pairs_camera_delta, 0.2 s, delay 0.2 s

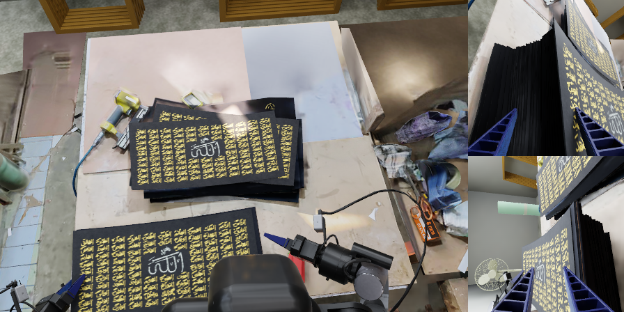R 100 227 1000, -83 -32 46, 34 37 86, 36. L -454 355 1017, 32 -57 76, 70 -39 -59, 71. Camera 1201, 0 -40 -92

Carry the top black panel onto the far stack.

R: rotation rx=+0.0 ry=+0.0 rz=+0.1 grip=-1 | L: position x=-18 y=+1 z=-2 rotation rx=-0.1 ry=-0.1 rz=-0.1 grip=-1
